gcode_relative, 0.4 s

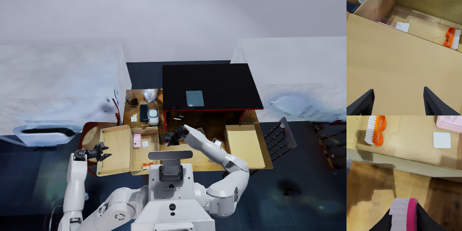R 455 9 167, -8 52 -85, 97 24 5, 23. L 401 437 201, 36 -67 -65, -88 -47 -1, 57. Camera -112 10 1491, 53 -3 -85, -5 -100 1

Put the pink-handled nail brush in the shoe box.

T1 G91 G1 X-0.8 Y59.1 Z8.8 A0.7 B-0.9 C3.2 S16.8
T2 G91 G1 X0.0 Y0.0 Z0.0 A0.0 B0.0 C0.0 S58.1
